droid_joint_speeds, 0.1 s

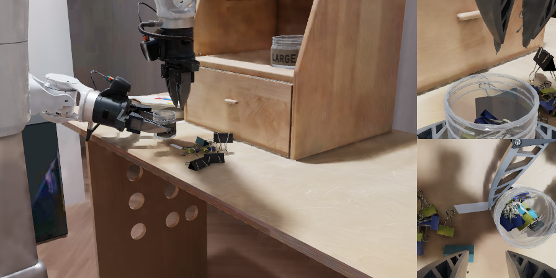R joints 22 -89 -47 -88 18 -13 45, 398 35 92, 2 3 -100, 11 99 3, 27. L joints 112 -74 -85 -99 -4 -3 -36, 381 73 35, 69 -68 -26, -70 -71 0, 50. Camera -197 -792 323, 61 74 -29, 77 -64 -1

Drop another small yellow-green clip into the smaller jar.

[0.02, 0.62, -0.26, -0.47, 0.16, 0.64, -0.32, 0.69, 0.00, 0.00, 0.00, 0.00, 0.00, 0.00, 0.00, 0.90]
